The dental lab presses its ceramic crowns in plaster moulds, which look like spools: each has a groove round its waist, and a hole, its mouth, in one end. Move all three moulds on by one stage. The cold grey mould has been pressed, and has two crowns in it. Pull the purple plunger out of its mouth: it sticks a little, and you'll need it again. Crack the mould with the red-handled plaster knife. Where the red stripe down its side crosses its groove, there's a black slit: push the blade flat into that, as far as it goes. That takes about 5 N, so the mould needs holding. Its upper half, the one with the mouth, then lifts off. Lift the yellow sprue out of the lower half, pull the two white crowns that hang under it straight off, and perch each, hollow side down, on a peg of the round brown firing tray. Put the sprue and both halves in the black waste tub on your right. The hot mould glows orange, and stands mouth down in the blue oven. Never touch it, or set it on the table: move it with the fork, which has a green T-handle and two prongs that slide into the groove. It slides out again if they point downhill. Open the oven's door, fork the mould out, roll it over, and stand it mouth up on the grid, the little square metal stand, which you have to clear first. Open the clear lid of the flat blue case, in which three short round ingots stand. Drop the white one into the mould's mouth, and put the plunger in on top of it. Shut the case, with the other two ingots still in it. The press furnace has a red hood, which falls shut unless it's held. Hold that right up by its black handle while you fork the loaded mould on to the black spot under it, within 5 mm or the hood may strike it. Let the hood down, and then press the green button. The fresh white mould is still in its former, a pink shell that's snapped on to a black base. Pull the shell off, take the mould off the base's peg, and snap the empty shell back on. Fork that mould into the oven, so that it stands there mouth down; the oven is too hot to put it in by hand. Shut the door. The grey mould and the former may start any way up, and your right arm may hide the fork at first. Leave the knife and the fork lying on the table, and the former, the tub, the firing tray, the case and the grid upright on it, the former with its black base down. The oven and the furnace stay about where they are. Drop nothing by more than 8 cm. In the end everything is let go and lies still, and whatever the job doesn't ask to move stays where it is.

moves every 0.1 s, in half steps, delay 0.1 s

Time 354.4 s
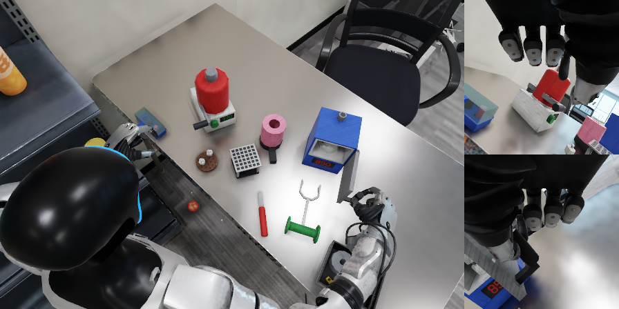C563 R574670306453549574416501446016e533641239 L453663337585551509514461591031e383641288

R456500507
R457500511
R456500513501504502500
R457498517501506502500
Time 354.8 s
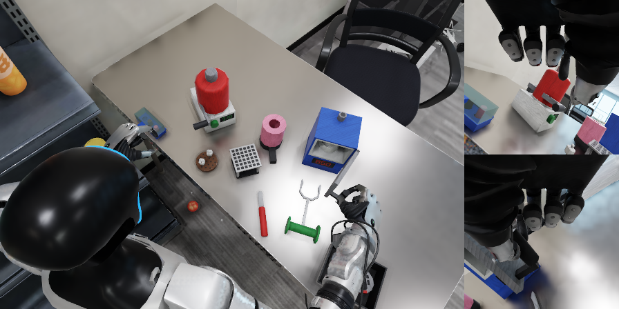C563 R566670308453549574416501446016e532641235 L453663337585551509514461591031e383641288

R458498519501508502500
R459500523499508502500
R461498529501510502500
R473500521501506502500
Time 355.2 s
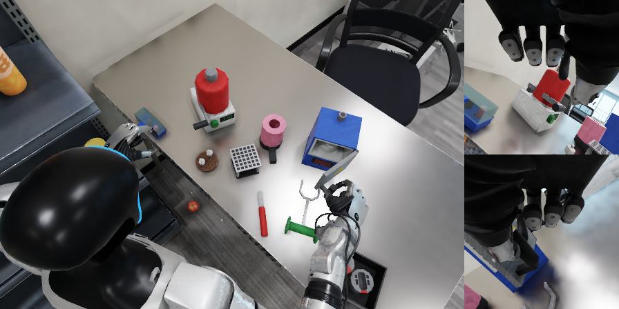C563 R559670312457549576413500450016e531642234 L453663337585551509514461591031e383641288

R479500519501508502500
R479500521501508502500
R479500521501508502500
R485500513
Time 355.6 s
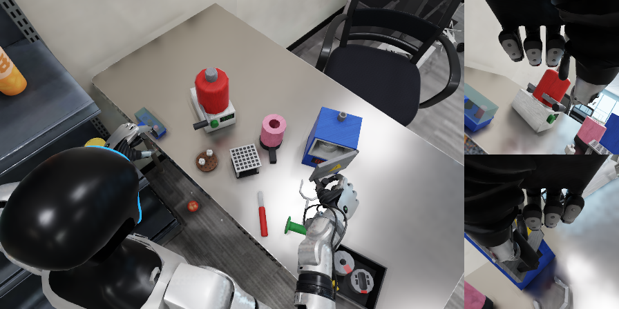C563 R556670315461549578411500455016e531643236 L453663337585551509514461591031e383641288

R489500512501504502500
R488498514501506502500
R486498517501506502500
R488500514500506500500
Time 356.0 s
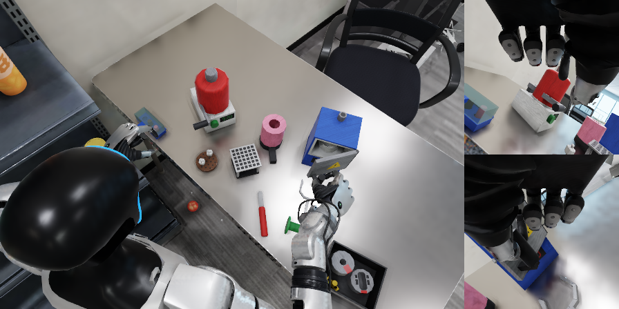C563 R555670318464549579409500458016e531644238 L453663337585551509514461591031e383641288

R486500515500506500500
R489500512
R492500507
R495498504
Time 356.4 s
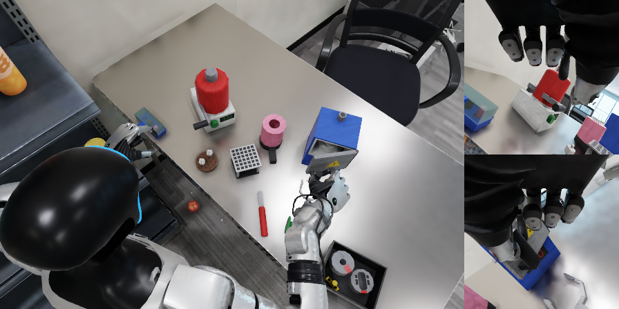C563 R554671319466550580408501461016e531646240 L453663337585551509514461591031e383641288

R494498502
R494498502
R494498502
R494498502
